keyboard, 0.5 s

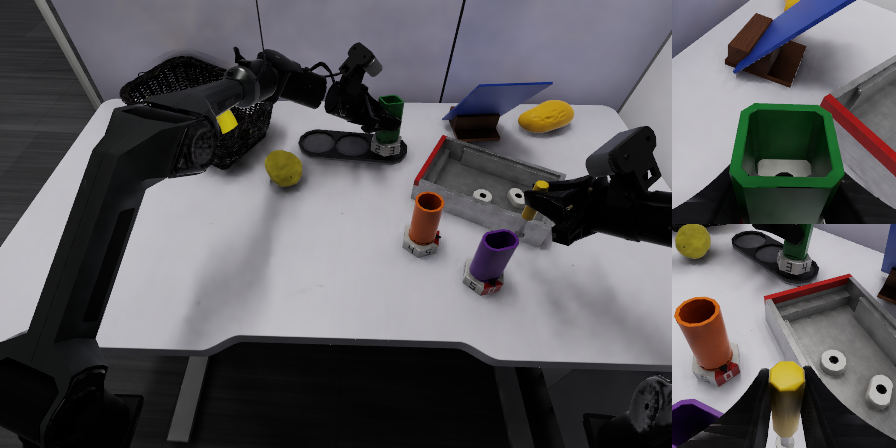R 268 387 365, -55 45 70, 78 -1 62, 16. L 95 453 628, 84 51 20, 32 -16 -93, 39. Camera 536, -1 77 63, 100 1 0

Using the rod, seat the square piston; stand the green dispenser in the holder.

R> x16 L> a1 f11 x39
